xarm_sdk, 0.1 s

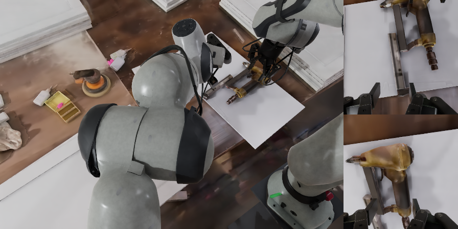R 406 -474 104, 2 21 -98, -100 3 -2, 61. L 479 -298 108, -2 -37 -93, -100 6 0, 51. Camera 17 175 962, 42 -27 -87, -55 -84 0
right.set_servo_cartesian([405.6, -474.1, 104.1, -179.0, 12.1, -91.3])
right.set_gripper_position(586)
left.set_servo_cartesian([479.1, -297.7, 107.5, 180.0, -21.7, -93.2])
left.set_gripper_position(498)

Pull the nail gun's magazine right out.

right.set_servo_cartesian([396.0, -472.8, 125.2, -179.9, 11.8, -91.0])
right.set_gripper_position(581)
left.set_servo_cartesian([481.1, -297.1, 118.2, 179.4, -19.9, -92.0])
left.set_gripper_position(499)
